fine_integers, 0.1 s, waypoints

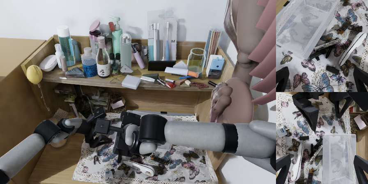R 398 94 285, 48 41 -77, 87 -11 49, 89. L 476 169 183, 29 -73 -61, -93 -36 0, 89. Camera 29 19 803, 76 4 -65, 7 -100 2
39840,9372,28463,20484,20620,10352,8923,47646,16867,18295,20224,-13850,9921,8943

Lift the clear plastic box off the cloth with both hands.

40802,9943,27463,22245,19855,10767,8894,47674,16872,18307,20261,-13949,9764,8930
